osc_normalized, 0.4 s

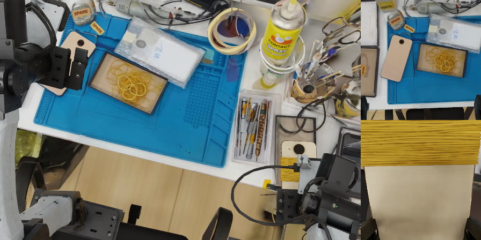R 141 -252 73, 8 -3 -100, 18 -98 4, 75. L 276 270 307, 49 -2 -87, -3 -100 0, 98. Camera 57 -7 1053, 20 5 -98, 24 -97 0

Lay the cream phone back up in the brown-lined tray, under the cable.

[0.022, -0.010, -0.055, 0.007, 0.064, 0.009, -0.22, 0.000, 0.000, 0.000, 0.000, 0.000, 0.000, -1.00]
